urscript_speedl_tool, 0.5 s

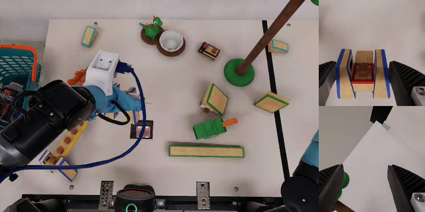R 370 352 158, 53 -23 81, 57 81 -14, 59. L -100 552 189, 20 90 39, 96 -10 -27, 71. Camera 690, 0 96 28, 100 0 0

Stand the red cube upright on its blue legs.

speedl(in_tool([0.000, 0.000, 0.000, 0.00, 0.00, 0.00]), a=5) # right
rq_move(91) # right
speedl(in_tool([0.061, 0.003, -0.072, -0.19, 0.65, 0.11]), a=5) # left
rq_move(172) # left
